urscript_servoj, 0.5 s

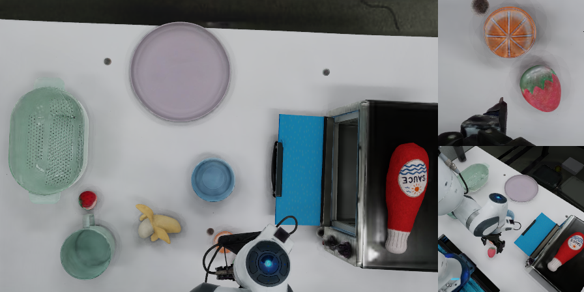R joints 22 -1 -38 -167 -12 150 -11, 235 -79 73, -26 -3 -96, 12 -99 0, 80. Camera 497 30 1063, 5 -4 -100, 2 -100 4
servoj([0.3815, -0.0222, -0.6621, -2.9127, -0.2162, 2.6124, -0.1883])
rq_move(11)

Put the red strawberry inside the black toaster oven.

servoj([0.3944, 0.0207, -0.6592, -2.9133, -0.1672, 2.6531, -0.2232])
rq_move(12)
